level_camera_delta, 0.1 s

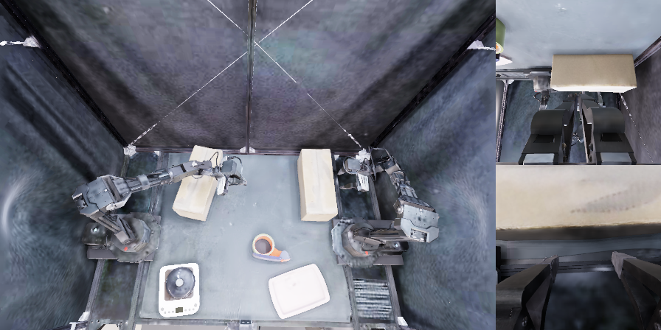R 430 1026 416, -57 82 1, 2 1 100, 58. L 3 955 376, 86 51 -5, 6 1 100, 0. Camera 1143, 2 90 43, 100 -2 0

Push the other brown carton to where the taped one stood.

R490527496499500500501 L500500500500500500500
